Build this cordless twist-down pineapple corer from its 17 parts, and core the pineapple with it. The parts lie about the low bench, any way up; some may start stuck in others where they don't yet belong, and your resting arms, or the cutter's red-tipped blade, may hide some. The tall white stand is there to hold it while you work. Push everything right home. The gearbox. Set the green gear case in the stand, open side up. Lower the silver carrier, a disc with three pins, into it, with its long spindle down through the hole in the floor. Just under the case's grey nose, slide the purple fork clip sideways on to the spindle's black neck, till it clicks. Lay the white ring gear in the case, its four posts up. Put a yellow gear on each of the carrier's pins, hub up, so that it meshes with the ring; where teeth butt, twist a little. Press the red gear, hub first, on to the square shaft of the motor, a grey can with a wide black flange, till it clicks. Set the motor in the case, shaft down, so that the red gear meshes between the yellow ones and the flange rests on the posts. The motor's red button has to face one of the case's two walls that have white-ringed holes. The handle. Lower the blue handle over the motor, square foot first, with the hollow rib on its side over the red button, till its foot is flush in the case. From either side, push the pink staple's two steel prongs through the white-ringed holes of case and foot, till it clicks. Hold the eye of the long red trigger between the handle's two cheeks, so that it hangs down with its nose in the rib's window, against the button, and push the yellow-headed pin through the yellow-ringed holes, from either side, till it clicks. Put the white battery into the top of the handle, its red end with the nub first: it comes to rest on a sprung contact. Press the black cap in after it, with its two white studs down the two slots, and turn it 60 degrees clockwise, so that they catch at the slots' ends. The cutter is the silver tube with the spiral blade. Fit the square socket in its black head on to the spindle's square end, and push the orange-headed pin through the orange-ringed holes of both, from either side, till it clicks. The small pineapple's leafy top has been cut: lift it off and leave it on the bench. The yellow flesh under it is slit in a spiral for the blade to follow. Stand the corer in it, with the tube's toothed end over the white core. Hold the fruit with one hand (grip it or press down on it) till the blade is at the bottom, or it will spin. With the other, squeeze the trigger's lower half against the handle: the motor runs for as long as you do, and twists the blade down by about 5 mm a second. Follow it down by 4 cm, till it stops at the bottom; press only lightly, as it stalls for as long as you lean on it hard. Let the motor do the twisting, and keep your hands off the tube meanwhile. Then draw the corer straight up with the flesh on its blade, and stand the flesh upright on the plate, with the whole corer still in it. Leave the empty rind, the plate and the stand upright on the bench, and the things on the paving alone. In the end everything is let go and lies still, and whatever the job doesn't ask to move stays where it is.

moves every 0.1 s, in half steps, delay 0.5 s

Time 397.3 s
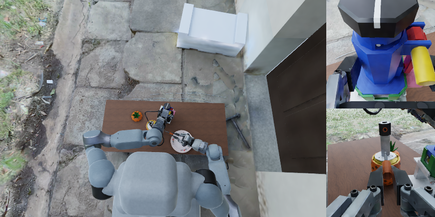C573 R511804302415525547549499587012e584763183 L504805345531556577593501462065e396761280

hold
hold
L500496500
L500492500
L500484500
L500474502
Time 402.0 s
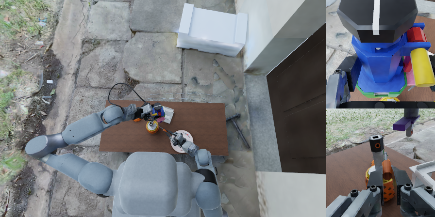C573 R500799307427525563566504575012e570764174 L490761330578559520523502403065e358712266

L472502485498534498500
L474514485498530500500
L480516488498526500500
L485514490496522499500
L492506497496510499500
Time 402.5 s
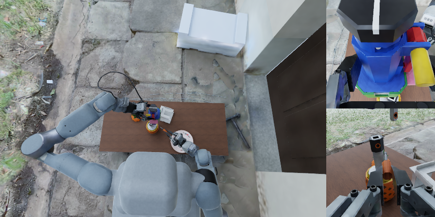C573 R500799307427525563566504575012e570764174 L484755325580560492488503401065e358708268

L492506499498506500500
L491506493498510500500
L493508493498512498500
L493508495498512498500
L491508493496512499500
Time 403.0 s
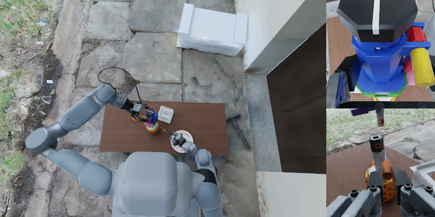C573 R500799307427525563566504575012e570764174 L481758322576561475467502406065e361708273

L491508493496510499500
L496504499
hold
hold
hold
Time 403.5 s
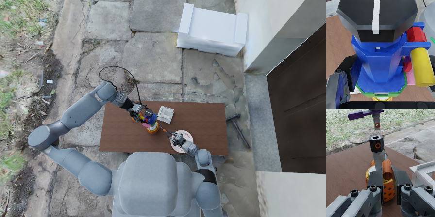C573 R500799307427525563566504575012e570764174 L479760320572561468457502410065e362708275

L500508500
L500514500
L498512500
L500512502
L500512502
L500514500
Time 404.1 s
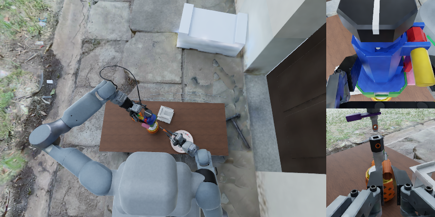C573 R500799307427525563566504575012e570764174 L479761320571561465454502411065e363709277

L500512500e500490500
L500512500e500488502
L500510502
L500504502
hold
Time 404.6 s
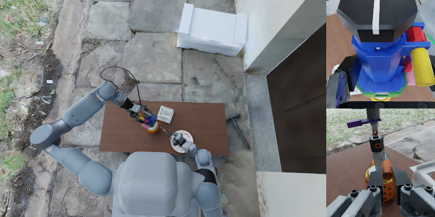C573 R500799307427525563566504575012e570764174 L479764320571561464454501411065e363709277

hold
hold
L500506502
L502514504
L502518504
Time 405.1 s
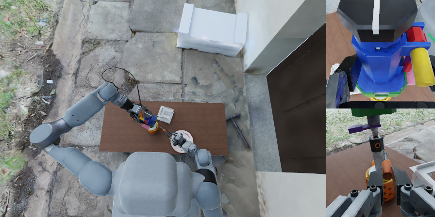C573 R500799307427525563566504575012e570764174 L478766320571560464454501411065e363708277

L502518502
L502514502
L502516502
L502516504
L502514502
L500512502e500492504
L498512500e500490502
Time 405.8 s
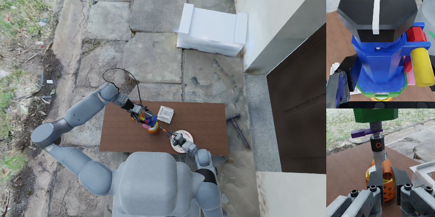C573 R500799307427525563566504575012e570764174 L479769321571560464454501411065e364709278

L494512503
L494512503
L494512503
L496512500
L496512500
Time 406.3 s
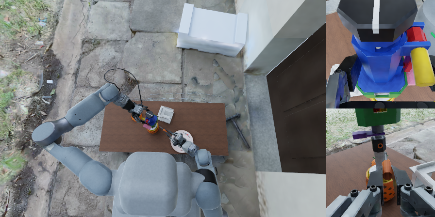C573 R500799307427525563566504575012e570764174 L480770321572559464454502411065e364709279

L496510500
L496510500
L496510500
L496510500
L496510500
L496510500
L496510500
L496510500
L496508500
L496508500
R495502505500494500490 L496510500
R487504510500488500490 L496510500
R482506518500486500490 L496510500
R480506521500484502490 L496508500
R482506518500486502490 L496508500
R488508516500490500490e488528536 L496510500
R489506511498490500490e481526529 L496510500
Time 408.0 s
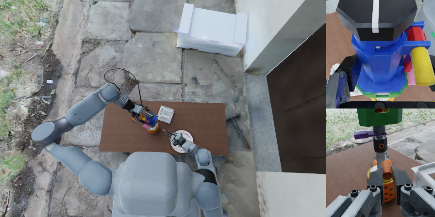C573 R499799307425525561564504577012e570765175 L480770321572559464454502411065e364708279

R496502513 L496508500
R496502513500496500490 L496508500
R491506509500492502490 L496510500
R489506511500492502490 L496510500
R495504509e488514518 L496508500
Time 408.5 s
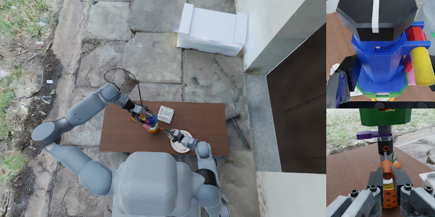C573 R494800310417524551553505585012e572772186 L480770321572559464454502411065e364708279

R497500504e487508506 L496508500
R500500504 L496510500
R502502504 L496510500
L496508500
L496508500
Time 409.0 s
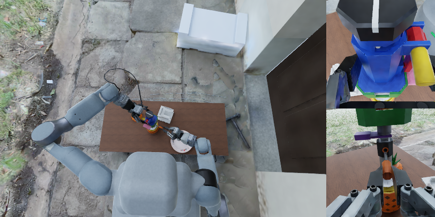C573 R492801312415524547549505587012e571775191 L480770321572559464454502411065e364708279

L496510500
L496510500
L496510500
L496508500
L496508500
L496510500
L496510500
R494500503502498500490 L496508500
R491502505504496501490 L496508500
R487502506504498501490 L496510500
R488502503502498502490e480508504 L496510500
R488500501e480508502 L496508500
R493498505 L496508500
R492500503 L496510500
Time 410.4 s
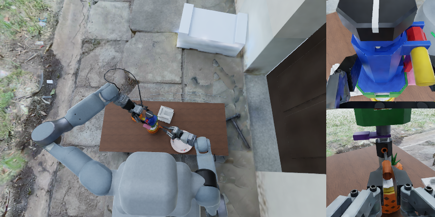C573 R492801313415523547549504587012e570776192 L480770321572559464454502411065e364708279

R490500503 L496508500
R490500503 L496508500
R490500503 L496508500
R492500503 L496508500
R496500500 L496508500
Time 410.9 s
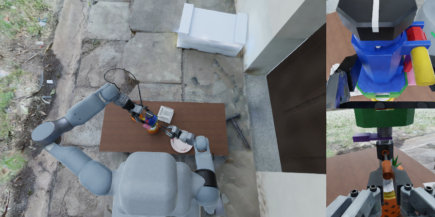C573 R490801314414522546547503588012e567778194 L480770321572559464454502411065e364708279

L496508500
L496508500
L496508500
L496508500
L496508500
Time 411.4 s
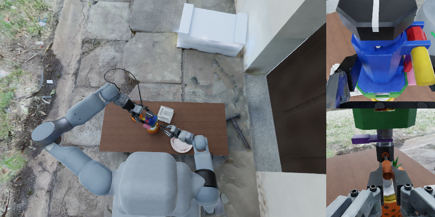C573 R488801315414522546547503588012e566778195 L480770321572559464454502411065e364708279

L496508500
L496508500
L496508500
L496508500
L496508500
L496508500
R494500503 L496508500
R487500506 L496508500
R485500508 L496508500
R485500508 L496508500
R485502506502500504490 L498510498
R486502504503500508490 L498510496
R490502501501504506490 L499508494
R492502501500506504490 L499508494
R494500499498506496490 L499506494
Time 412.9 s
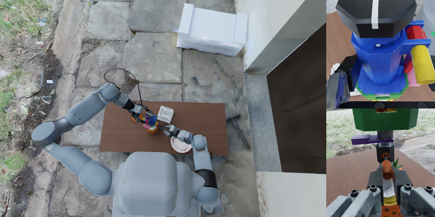C573 R486801316414522546547503588012e565779195 L480770322572560465455502411065e364708279

R494498499495506491490 L499506494
R496498500495500491490 L499506494
R500498500495492491490 L500504496
R502498504500488496490 L498504498
R500500504502486502490
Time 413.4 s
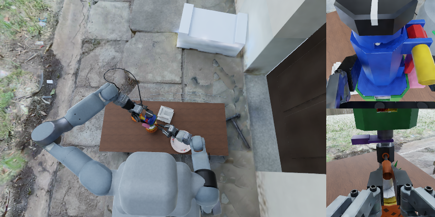C573 R485801317415519549550503586012e564779195 L480770322572560465455502411065e364708279

R500502504503490508490
R500502502505496511490
R498502500505504511490e474502485
R496502499503510510490e466498474
R492500501500508502490
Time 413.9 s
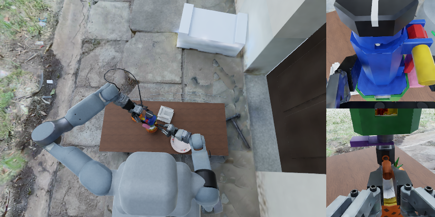C573 R484801317414525545547503588012e565780197 L480771321572560464454502411065e364708279

R490500503498502496490
R487498506497500492490
R487498506497500492490
R490500503
hold
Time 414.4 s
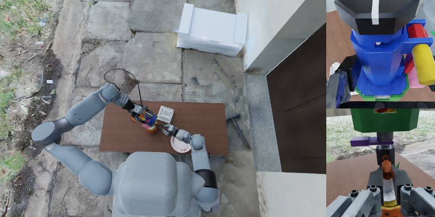C573 R484801317413517547548503588012e562780197 L480771321572560464454502411065e364708279

hold
hold
L500500500502500500514
L500500500502500500509
L504494500500500500506
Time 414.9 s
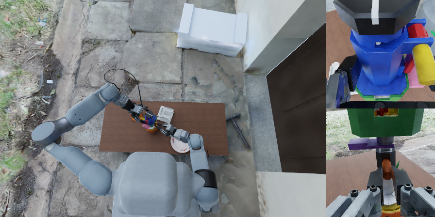C573 R481801318414521546548503588012e562781197 L479771321572560464455501411065e364708279

L504492501
L504490500
L504490501
L504484501
L502478502500500498500
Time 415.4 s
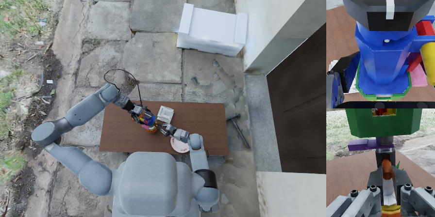C573 R481801318414521546548503588012e562781197 L479773321571561465455501411074e364708279

L502472502498498498495
L502470502498498498495
L504476501500500498492
L504482503502500498492
L504486501502500498492
L504486501502500498494
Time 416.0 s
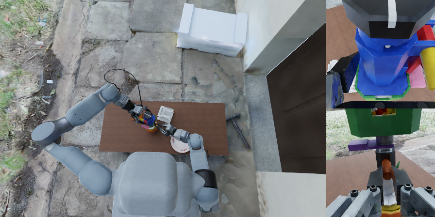C573 R481801318414521546548503588012e562781197 L479772321571561464456499410073e364708279

L504486503502502498495
L504484503502502498495
L506486503502500498506
L506486503
L504486503
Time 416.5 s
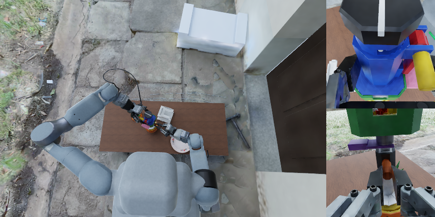C573 R481801318414521546548503588012e562781197 L478770321571561464456498410065e364708279

L504486503
L504486501
L504486503
L504486503
L504486503
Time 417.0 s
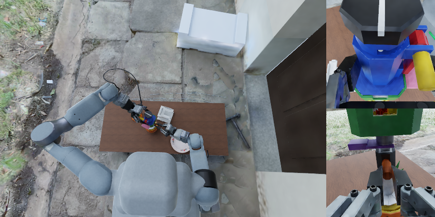C573 R481801318414521546548503588012e562781197 L479770321571561464456498410065e364708279

L504486503
L504486503502502498514
L504486501502500498506
L502492502
L502496500
L502496502
L502496502
L502496500
L502496500
L502496502
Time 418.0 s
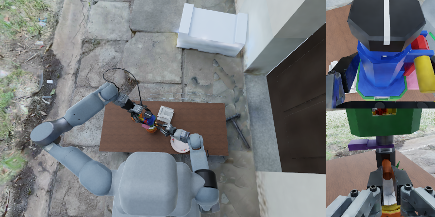C573 R481801318414521546548503588012e562781197 L479769321571561464456499410072e364707279

L502496502500500498495
L502496502500500498495
L500498502502500500492
L500498500502502500492
L502498500500502500493
L502496500500500500495
L500496502500500500495
L500498500500500498495
L500498500500500498506
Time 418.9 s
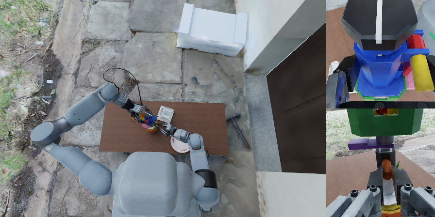C573 R481801318414521546548503588012e562781197 L479769321571561464456499410065e364707279

hold
hold
hold
hold
hold
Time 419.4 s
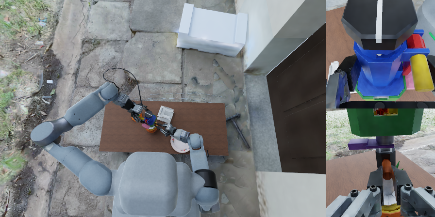C573 R481801318414521546548503588012e562781197 L479769321571561464456499410065e364707279

L498502502
L496506502
L494510503500500498500
L494512503
L494512503
L494512503
L494510503
L496510500
L496510500
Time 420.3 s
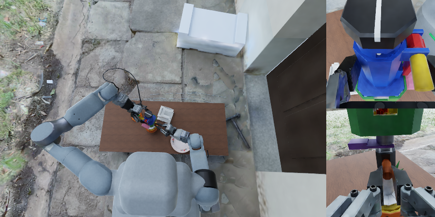C573 R481801318414521546548503588012e562781197 L479769321572559464455500411065e364708278

L496510500
L496510500
L496510500
L496510500
L496510500
L496510500
L496510500
L496510500
R496498502 L496510500
R493498505 L496510500
R489498505498500498490 L496510500
R489498505 L496510500
R493498505 L496510500
R496500502 L496510500
L496510500
L496510500
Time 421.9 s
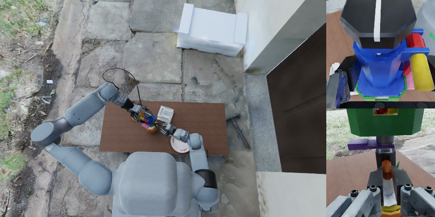C573 R480801319414522546548504588012e561781198 L479769322572559464455500411065e364708278

L498510500
L498510498
L498510498
L496510499
L496510499
L498510498
L498510498
L498510498
L498510498
R496500500500500498516 L498510498
R498500500500500498516 L498510498
R498498500500500500513 L498510498
R500494500 L498510500
R515488492 L498510500
R532484486 L498508500
R525488489 L496508500
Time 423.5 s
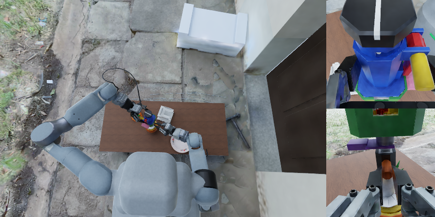C573 R480802319414524546548503588018e561781198 L478769322573559464455500411065e364708278

R521490489 L496508500
R523486487 L496508500
R527488489 L496508500
R519488492 L496508500
R515490492 L496508500
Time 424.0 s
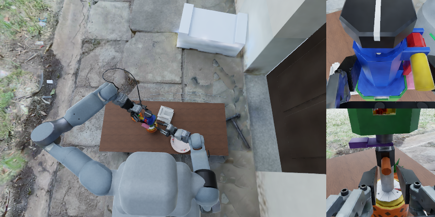C573 R484801317415524546548504588027e563780197 L479769322572559464455500411065e364708278

R511490493 L496508500
R511490493 L496508500
R511488493 L496508500
R513490492 L496508500
R509490495 L496508500
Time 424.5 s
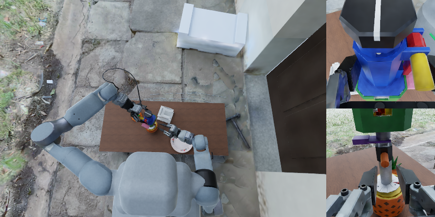C573 R489800315414524546548504588027e566778194 L479769322572559464455500411065e364708278

R503492496 L496508500
R500492498 L496508500
R498494498 L496508500
R498494498 L496508500
R500494498 L496508500
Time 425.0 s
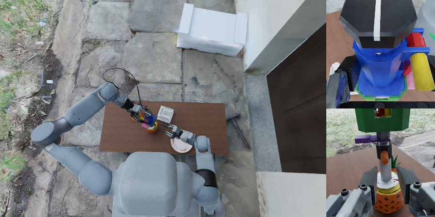C573 R492799314414524546548504588027e567777193 L479769322572559464455500411065e364708278

R500494498 L496508500
R498494498 L496508500
R498494500 L496508500
R500494500 L496508500
R500494498 L496508500
R498494498 L496508500
R498494500 L496508500
R498494500 L496508500
R496510500502502502540 L496508500
R492528501502506502540 L496508500
R486554498500510500540 L496508500
R482566498498510500540 L496508500
R481570496498512502533e482498486 L496508500
R484564498498512502521e487498490 L496508500
R483558494498508502508 L496508500
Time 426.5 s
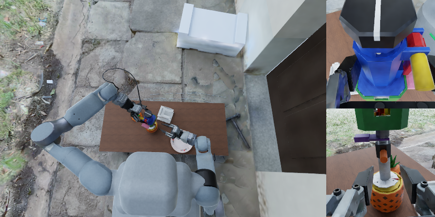C573 R492801314415523548550503587056e566777192 L479769322572559464455500411065e364708278

R486544500500506502500 L496508500
R490536499500506502500 L496508500
R492526501500506502500 L496508500
R492518499 L496508500
R494512499 L496508500
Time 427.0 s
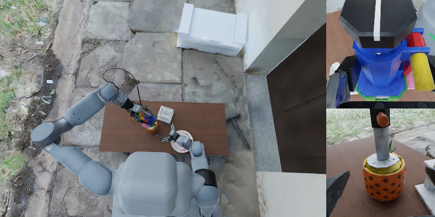C573 R489818314421524556558503581100e561777188 L479769322572559464455500411065e364708278

R494510501500502500500 L496508500
R494510503500504500500 L496508500
R492508503 L496508500
R494510501502502502500 L496508500
R494508501 L496508500
